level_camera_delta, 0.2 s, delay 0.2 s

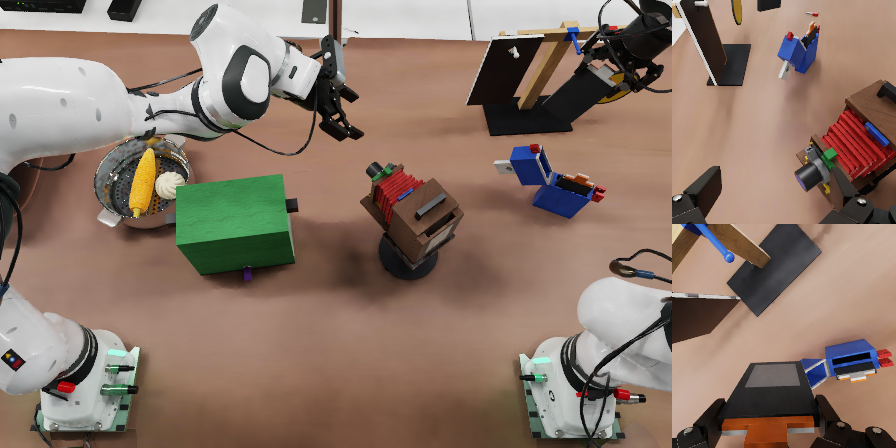R 533 737 661, -19 98 10, 78 21 -59, 77. L 51 764 589, 70 71 6, 9 -1 -100, 89. Camera 1105, 1 91 42, 100 -1 0

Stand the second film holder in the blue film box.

R531539457497485489460 L500500500500500500501
